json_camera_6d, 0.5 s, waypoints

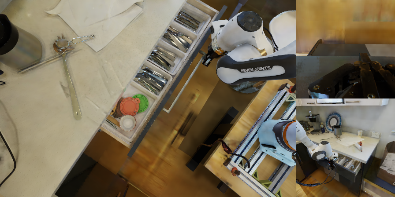R 269 -184 881, -6 11 99, -55 83 -13, 0. Camera 749, 1 -16 -99
{"arm": {"position": [0.269, -0.184, 0.881], "rotation": [0.833, 0.554, -0.009, -0.550, 0.825, -0.128], "gripper": 0.000}}

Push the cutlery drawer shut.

{"arm": {"position": [0.169, -0.245, 0.888], "rotation": [0.809, 0.558, 0.183, -0.541, 0.829, -0.139], "gripper": 0.000}}
